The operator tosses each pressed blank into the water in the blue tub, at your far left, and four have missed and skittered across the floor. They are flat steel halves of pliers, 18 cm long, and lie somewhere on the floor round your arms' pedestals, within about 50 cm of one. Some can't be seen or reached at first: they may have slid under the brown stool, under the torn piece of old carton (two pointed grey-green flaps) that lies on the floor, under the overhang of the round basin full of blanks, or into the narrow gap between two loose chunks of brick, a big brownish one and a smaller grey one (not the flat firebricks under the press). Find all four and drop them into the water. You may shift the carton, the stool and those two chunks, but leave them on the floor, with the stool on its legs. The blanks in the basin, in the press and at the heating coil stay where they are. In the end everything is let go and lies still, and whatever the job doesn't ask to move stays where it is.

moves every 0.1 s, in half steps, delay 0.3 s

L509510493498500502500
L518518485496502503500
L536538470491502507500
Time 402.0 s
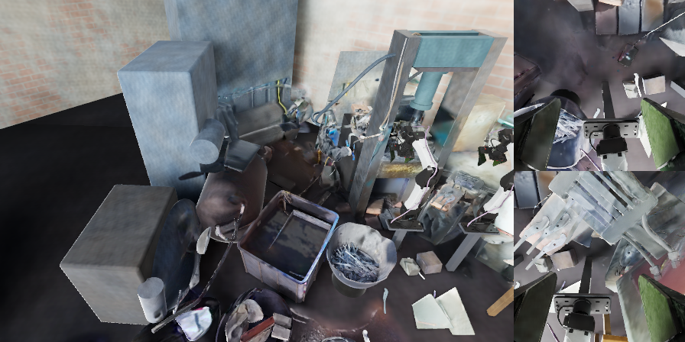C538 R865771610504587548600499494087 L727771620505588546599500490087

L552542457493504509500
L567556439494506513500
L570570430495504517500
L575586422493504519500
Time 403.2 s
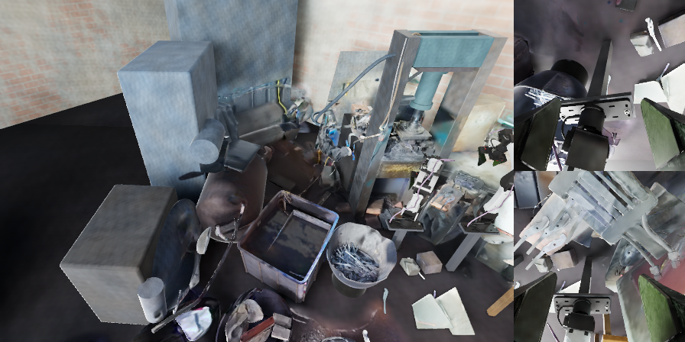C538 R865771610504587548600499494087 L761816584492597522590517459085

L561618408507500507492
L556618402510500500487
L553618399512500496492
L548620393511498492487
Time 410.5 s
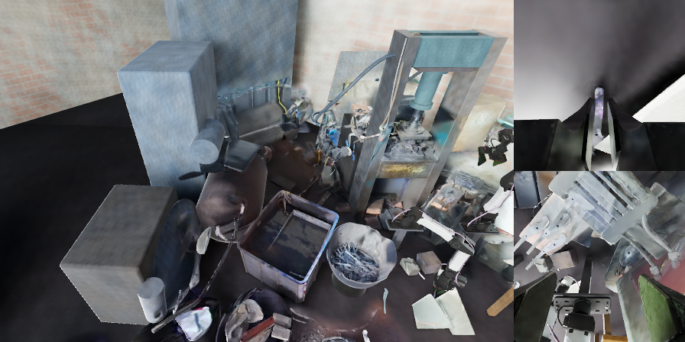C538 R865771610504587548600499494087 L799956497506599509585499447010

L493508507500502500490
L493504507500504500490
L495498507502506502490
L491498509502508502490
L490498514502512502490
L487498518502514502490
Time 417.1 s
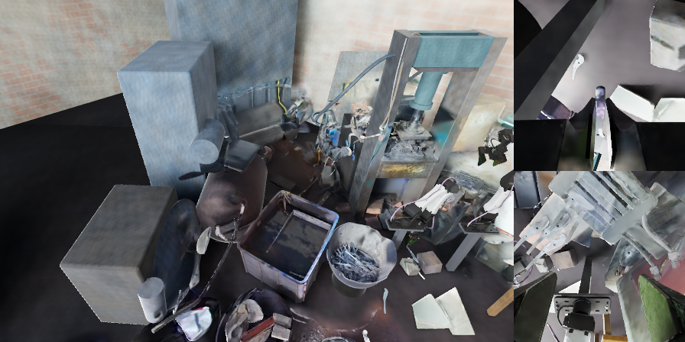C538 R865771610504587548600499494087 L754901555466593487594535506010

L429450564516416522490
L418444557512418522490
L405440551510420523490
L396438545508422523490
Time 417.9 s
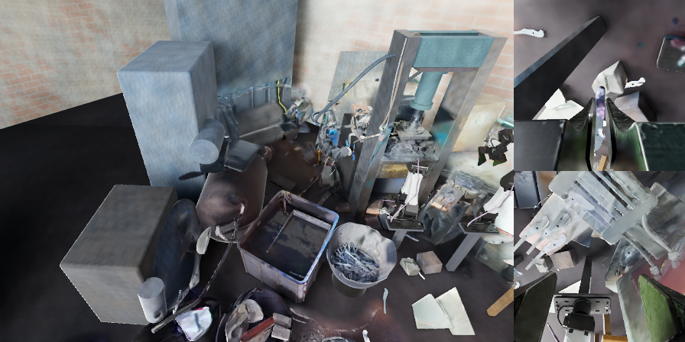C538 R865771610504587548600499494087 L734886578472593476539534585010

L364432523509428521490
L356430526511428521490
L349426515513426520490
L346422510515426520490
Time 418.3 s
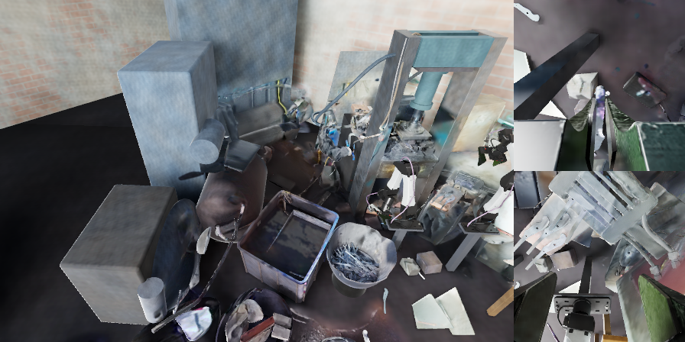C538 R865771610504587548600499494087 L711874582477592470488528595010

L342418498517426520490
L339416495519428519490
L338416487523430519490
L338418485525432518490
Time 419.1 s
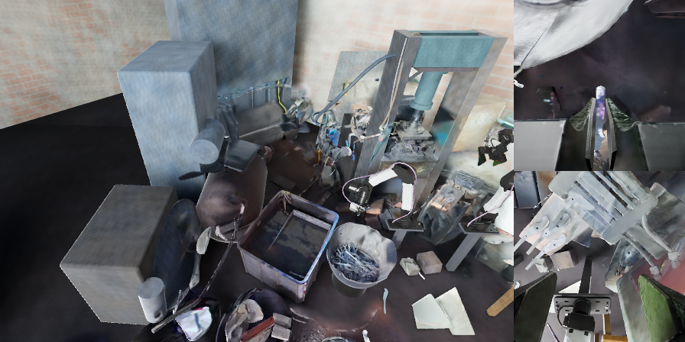C538 R865771610504587548600499494087 L661849578482595473419501558010

L336474451528434514490
L336484447528434514490
L331494439527436516490
L326502434525436520490
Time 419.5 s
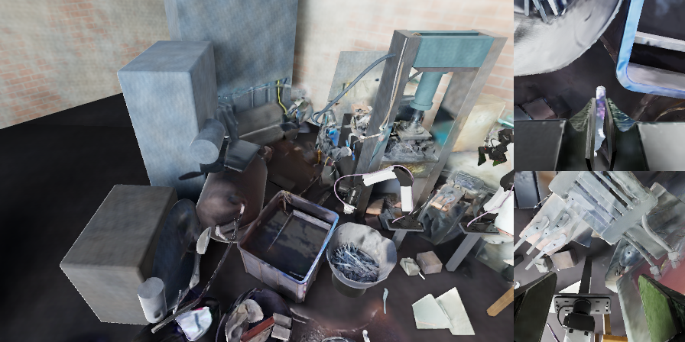C538 R865771610504587548600499494087 L639840570482596478405489530010

L334512433523438521490
L342520432522440523490
L361524441519448521490
L379526448518454522490
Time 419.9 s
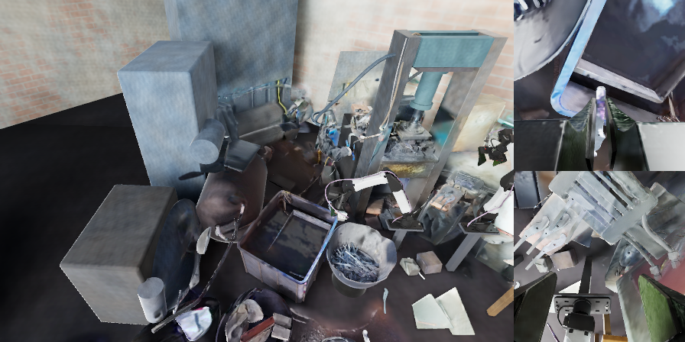C538 R865771610504587548600499494087 L614839557481596481402480496010

L405522462513466518490
L421520472511472517490
L443514485508482515490
L456512493508490513490
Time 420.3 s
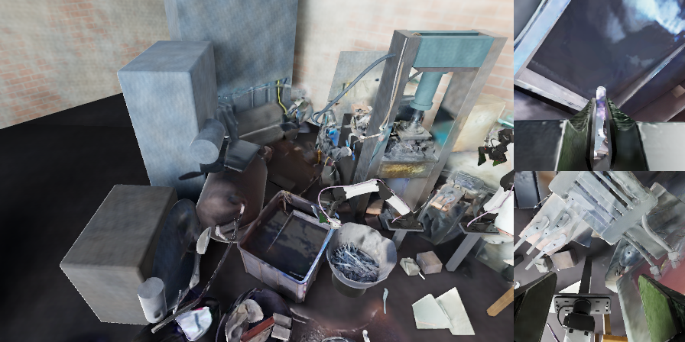C538 R865771610504587548600499494087 L598842548478596482408473472010

L465510495506494511490
L465510497506496511490
L465510497506496511490
L465510497506496511490
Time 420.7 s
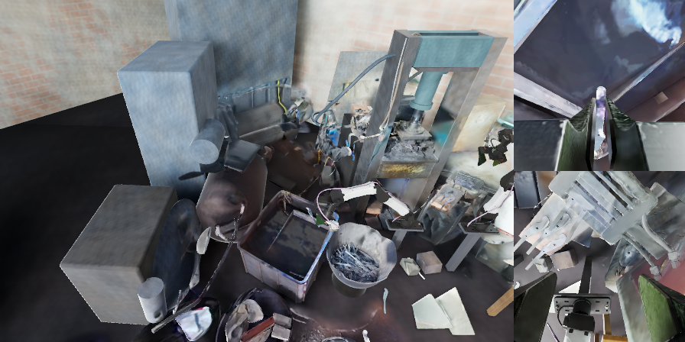C538 R865771610504587548600499494087 L595842546477596482410472466010

L465508497504496510490
L471504496502498510490
L476496500502500510490
L486494500501500508490
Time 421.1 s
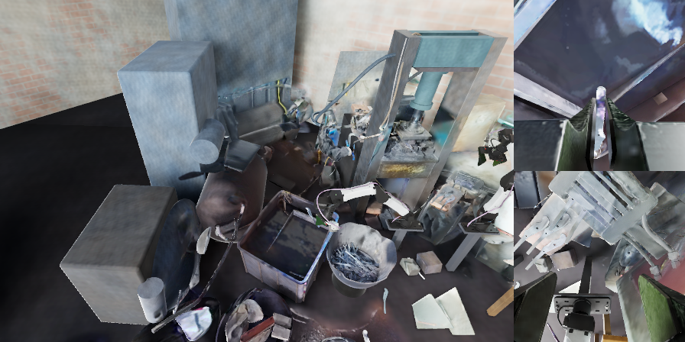C538 R865771610504587548600499494087 L594844546478596483411473464010

L492494499
L498498500
L502498500
hold
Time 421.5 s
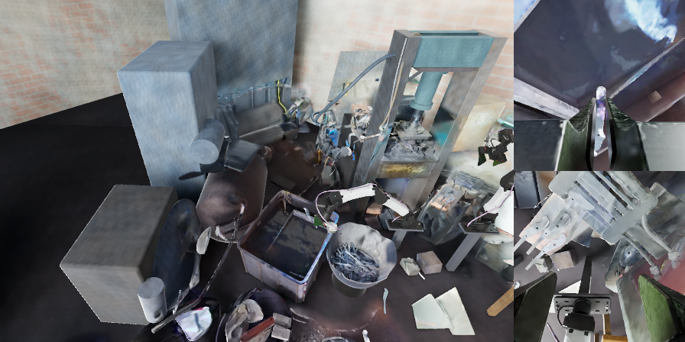C538 R865771610504587548600499494087 L591844546474595484412470463010

L506500499
L506500499
L504500499
L502496500
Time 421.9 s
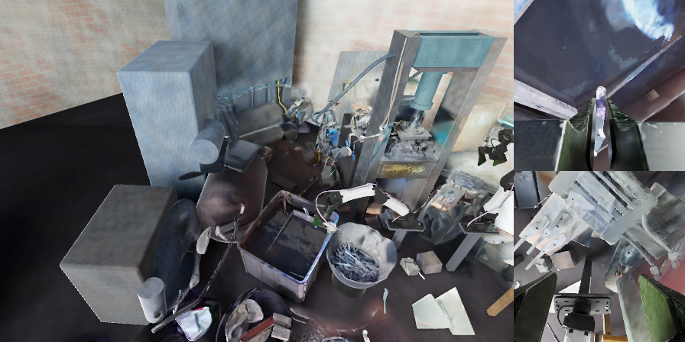C538 R865771610504587548600499494087 L591844546474595484412469463010

L502494500
L502494500
L500496500
L500494500
L500494500
L500494500498500500533
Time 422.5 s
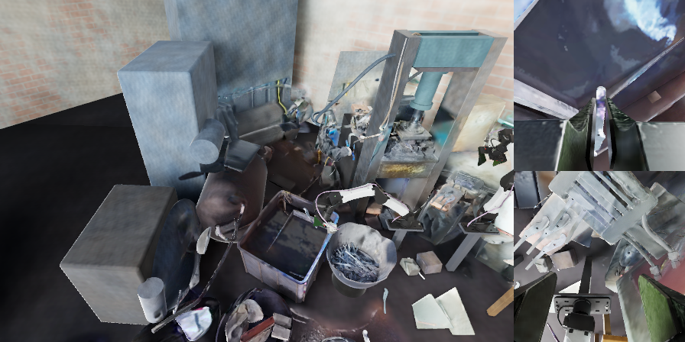C538 R865771610504587548600499494087 L591845546474595484412470463010

L500494500498500500533
L500494500498500500526
L500494500
L500494500
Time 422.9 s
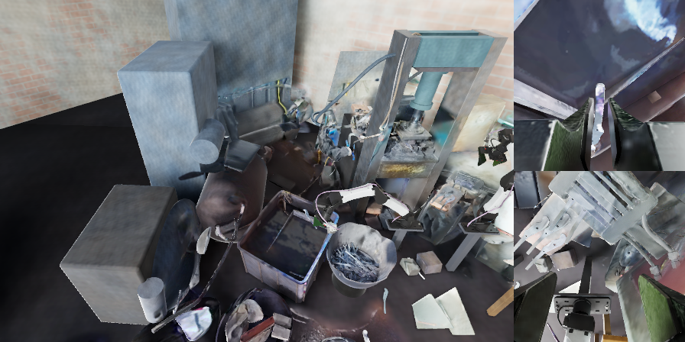C538 R865771610504587548600499494087 L591845546474595484412470463041

L500494500
L500494500
L509484503498504498500
L519474505498506498500
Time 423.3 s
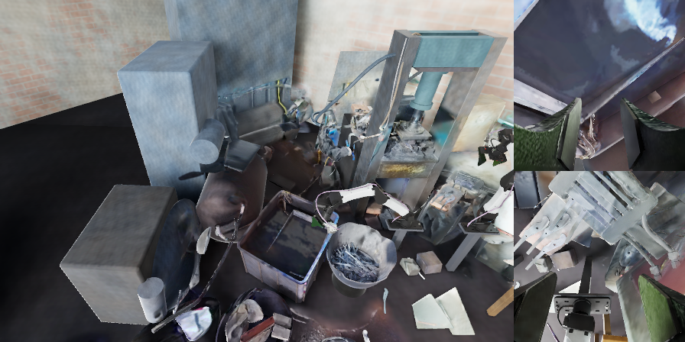C538 R865771610504587548600499494087 L591845546474595484412470463042

L539470516491520495500
L561470527486532490500
L579486540479550483500
L588504555475564480500
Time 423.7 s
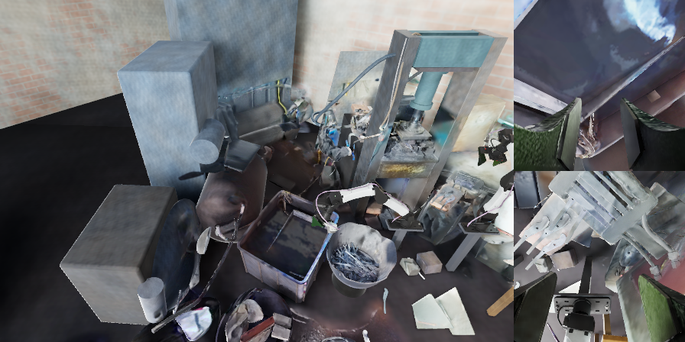C538 R865771610504587548600499494087 L593843546474595484412470464042

L602522569472578474500
L610530572470586474500
L612528568470590476500
L611524564468592479500
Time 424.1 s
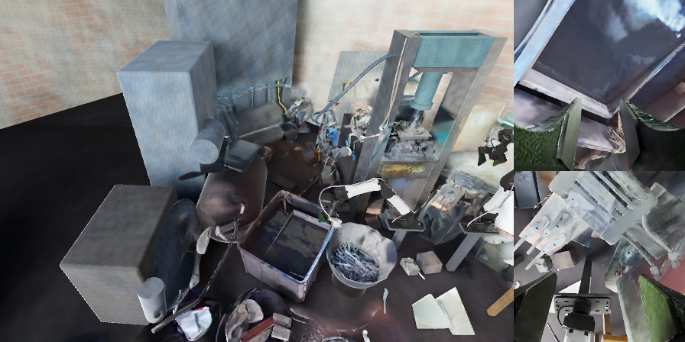C538 R865771610504587548600499494087 L607841552480596481403478488042

L610522560468594479500
L612524557468594479500
L617528553470594478500
L621532548470594478500
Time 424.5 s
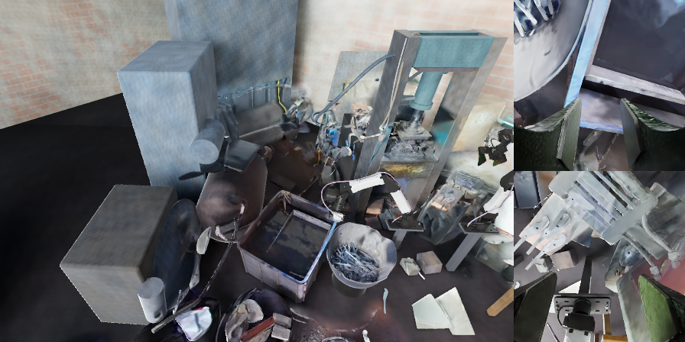C538 R865771610504587548600499494087 L628845566484596477408493537042

L622536542472594478500
L619540538473594480500
L618544532473594480500
L617548526473594480500
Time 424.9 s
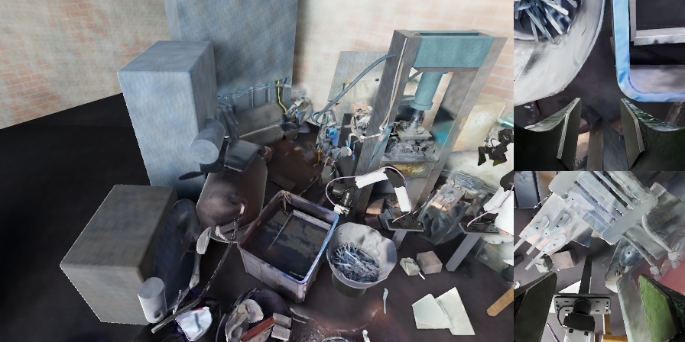C538 R865771610504587548600499494087 L645849574484595473429508570042

L614550519475592480500
L614552515475592480500
L610554507475592480500
L610554503477592479500
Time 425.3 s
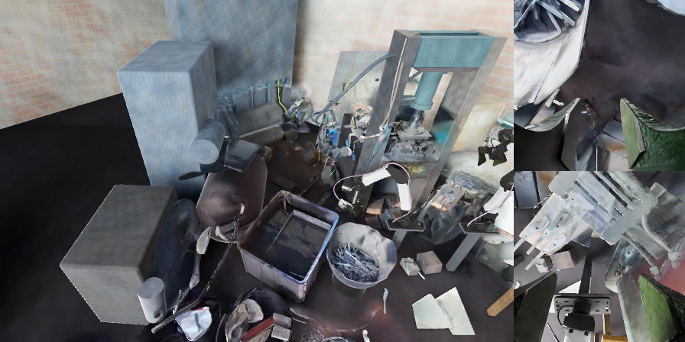C538 R865771610504587548600499494087 L669857581482594470475525594042

L607554498477592479500
L604556494477590479500
L603558488477592479500
L604562480476590477500
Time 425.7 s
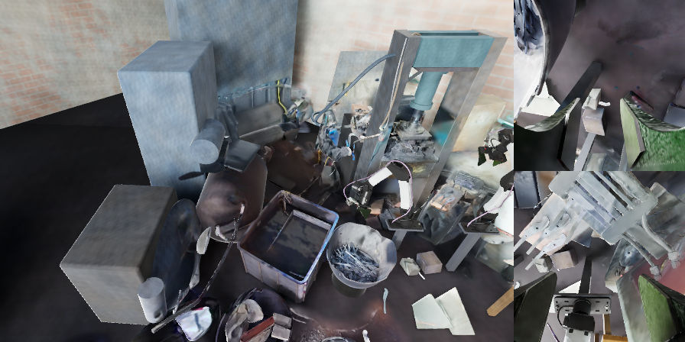C538 R865771610504587548600499494087 L685864583479593470516534593042

L600566468474586478500
L595564463476582477500
L584556465478574477500
L576550466481566479500
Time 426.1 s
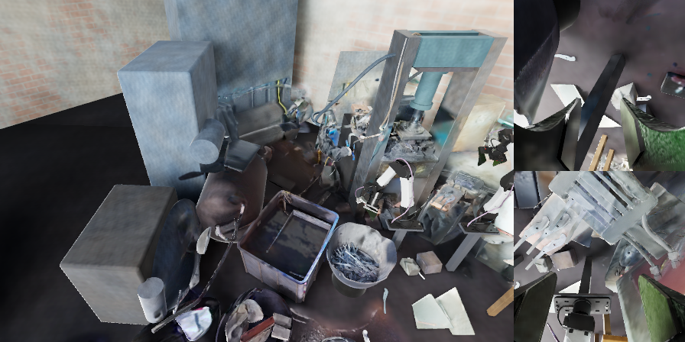C538 R865771610504587548600499494087 L702872584473592473558538573042

L562542468483554480495
L553536463483546482495
L537526462484534486500
L526520460484526488500
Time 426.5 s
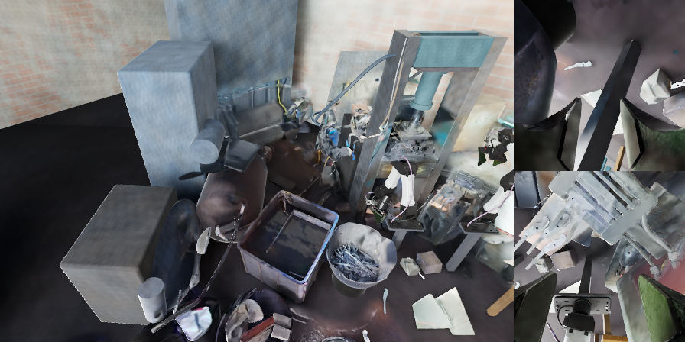C538 R865771610504587548600499494087 L713878583471593478581536546041

L518514461484516490500
L514512459485512492500
L512510458483510495500
L511510456483510495500
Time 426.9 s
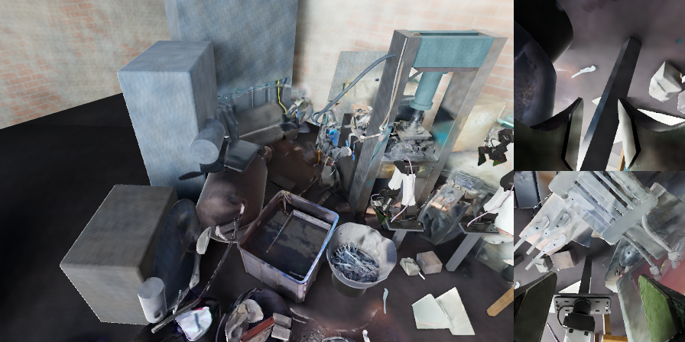C538 R865771610504587548600499494087 L717881584472594481587533536038

L509510456481508495500
L509508456481508495500
L508506462485506494500
L506500475489506496500
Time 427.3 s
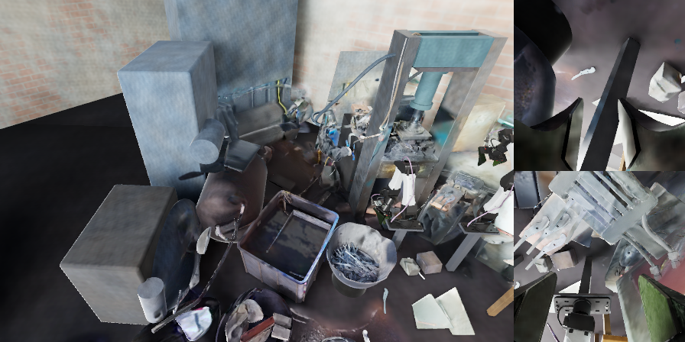C538 R865771610504587548600499494087 L718881583472594481588533535038

L502500486493502497500
L501500492
L501498494
hold
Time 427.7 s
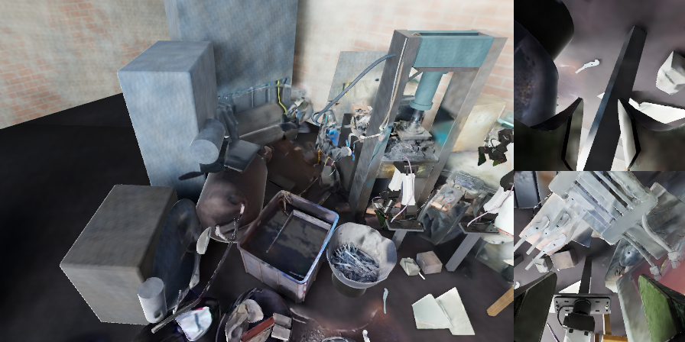C538 R865771610504587548600499494087 L718882579473593476589533530038

hold
hold
L504500497498502500500
L508502497498506500500
L517508495497516496500
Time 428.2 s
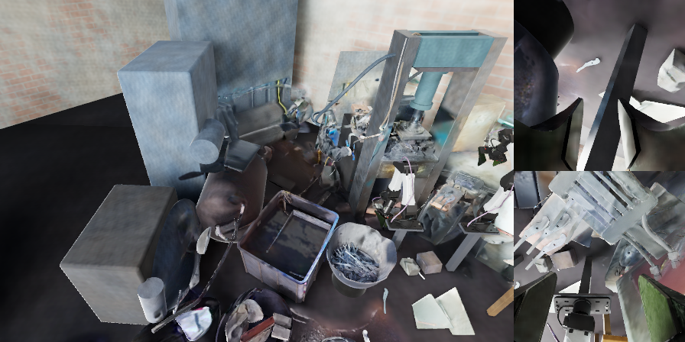C538 R865771610504587548600499494087 L719882579474593476590533530038

L527514492497524494500
L540522486495536491500
L548530484496544488500
L560538483496554484500
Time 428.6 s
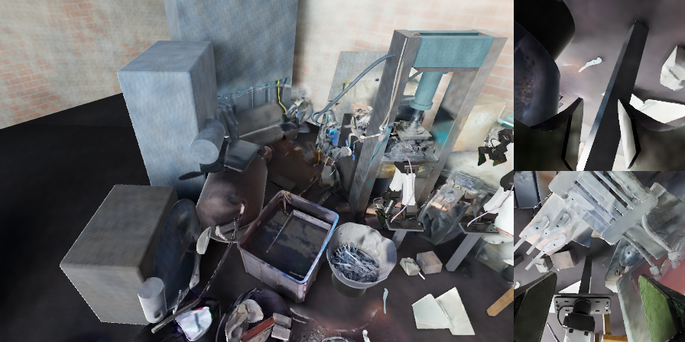C538 R865771610504587548600499494087 L722883578473593475592533520038

L566542482497560480500
L575546476496568476500
L581548471494572473500
L583550463491574471500
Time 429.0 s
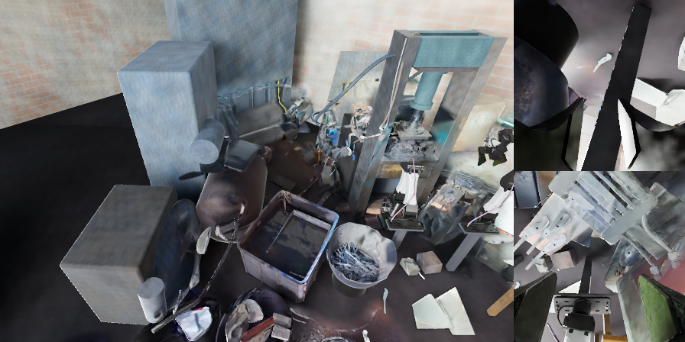C538 R865771610504587548600499494087 L730887573471593476596528492038

L584550457489574471500
L583548449487574472495
L586546444485572470494
L587546438485572470495
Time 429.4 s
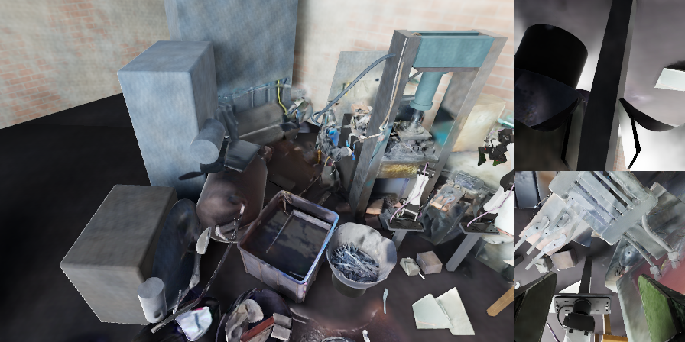C538 R865771610504587548600499494087 L742894563470594482582515444037

L586544430483570470500
L580538417482572473500
L577534407480570475500
L573528394478570477500
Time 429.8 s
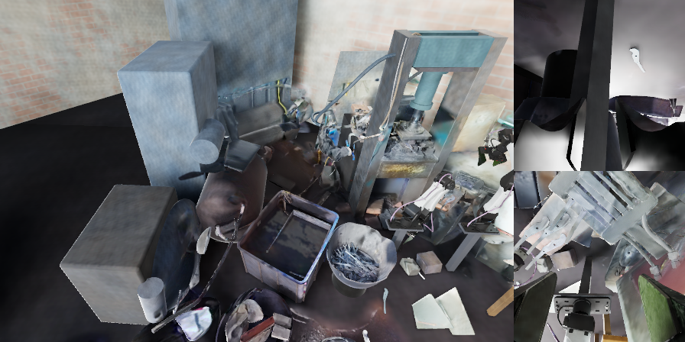C538 R865771610504587548600499494087 L752900552472595487548502412031

L567522384479570479500
L557514372479570479500
L544506364481568483500
L530500358481568485500
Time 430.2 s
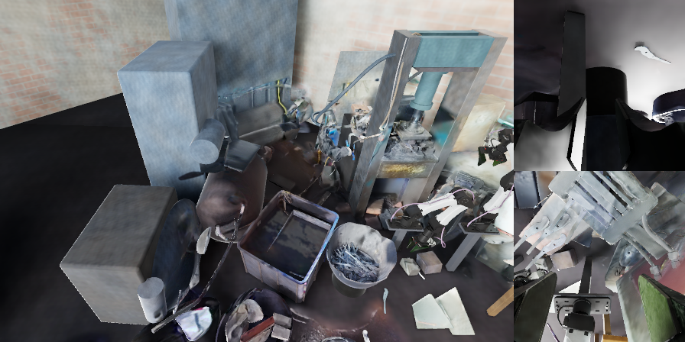C538 R865771610504587548600499494087 L762903538476597490509492401031

L524496357481568485500
L526496366483566482500
L527498376485566482500
L536510409489562481500
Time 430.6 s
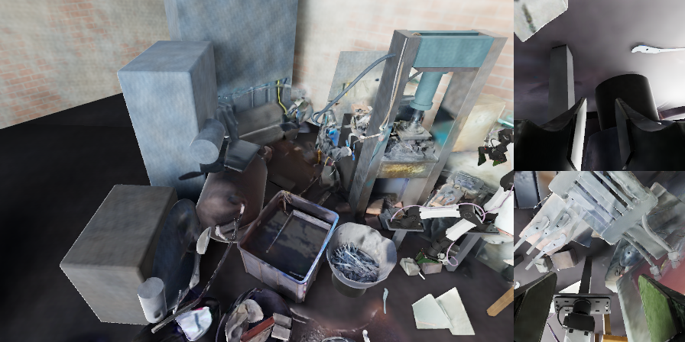C538 R865771610504587548600499494087 L765906514480598493460485410031

L545522436491560481500
L555546479499556482500
L561566513507554483500
L572588547513554482500
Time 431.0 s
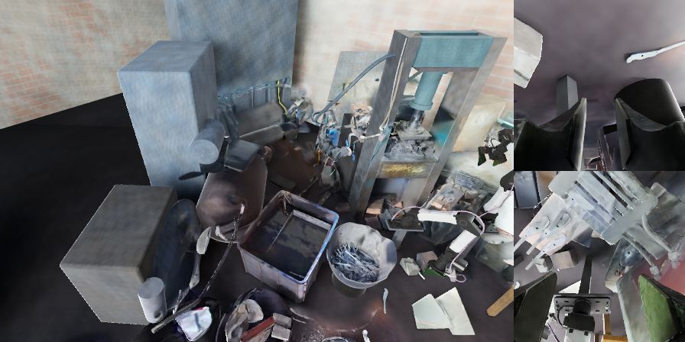C538 R865771610504587548600499494087 L769907498486598490433483428031

L586598570515554481500
L592608595518550483500
L594614609518550483500
L578612601516544485500
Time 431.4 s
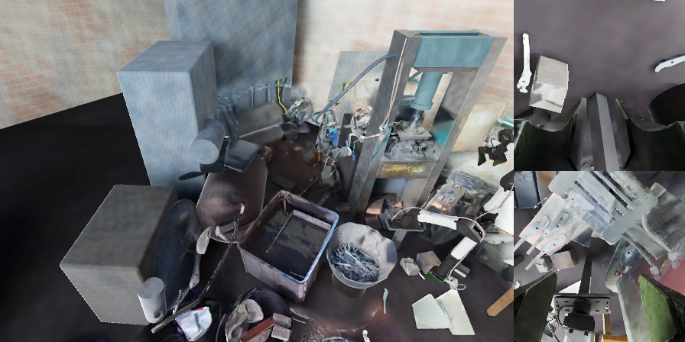C538 R865771610504587548600499494087 L776919502489599498416490447031

L568608589512540486500
L555596556508532487500
L548586533504524487500
L540568512500516486500
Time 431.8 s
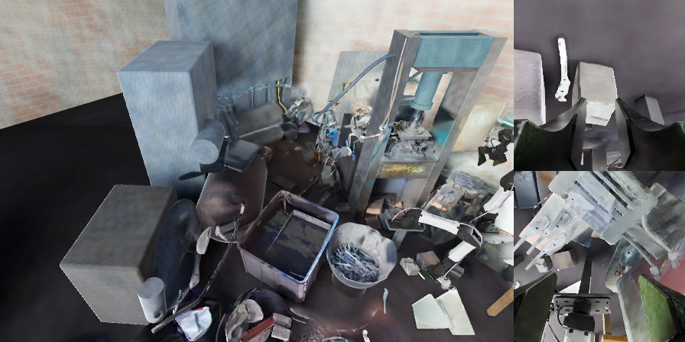C538 R865771610504587548600499494087 L784940520490599511406495465031

L535556503498508486500
L531534501498504488500
L529520502498500488500
L528510500498500490500
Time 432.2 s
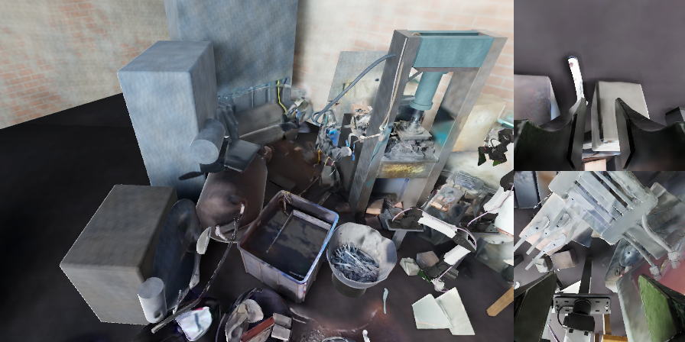C538 R865771610504587548600499494087 L785950523492599513404496473031

L526506500498498490500
L526506500498498490500
L523506503498498490500
L521506503499498492500
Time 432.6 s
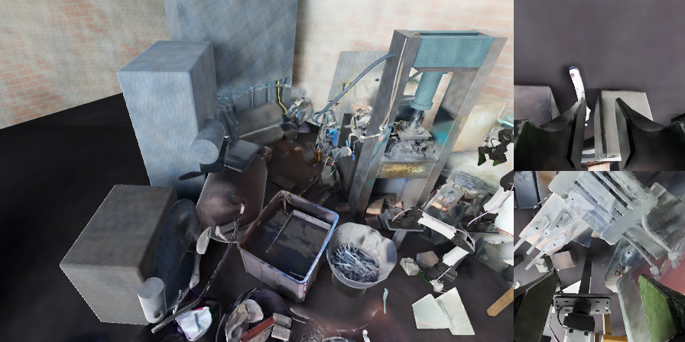C538 R865771610504587548600499494087 L787952523493599513403497474031

L514506500499498492500
L510504498
hold
hold
